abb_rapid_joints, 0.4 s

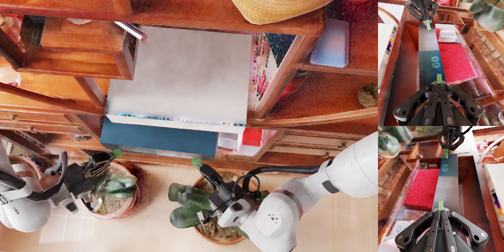R joints -28 88 21 -126 122 108 51, 351 -21 221, 65 73 -20, 13 16 98, 0. L joints 23 77 3 -126 -108 93 -68, 359 214 215, 62 -76 -21, -14 16 -98, 0. Camera 164 -16 1291, 27 2 -96, 9 -100 0
T_ROB_R: MoveAbsJ [-27.7,88.3,21.3,-125.6,121.9,107.9,51.3], vmax, fine, tool0;
T_ROB_R: g_MoveTo 0.0;
T_ROB_L: MoveAbsJ [22.7,76.6,2.5,-125.7,-108.1,93.3,-67.8], vmax, fine, tool0;
T_ROB_L: g_MoveTo 0.0;

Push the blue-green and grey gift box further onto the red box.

T_ROB_R: MoveAbsJ [-27.5,87.1,21.2,-125.2,124.5,106.5,53.3], vmax, fine, tool0;
T_ROB_L: MoveAbsJ [22.7,75.9,1.6,-125.9,-109.4,93.6,-67.8], vmax, fine, tool0;
T_ROB_L: g_MoveTo 0.4;
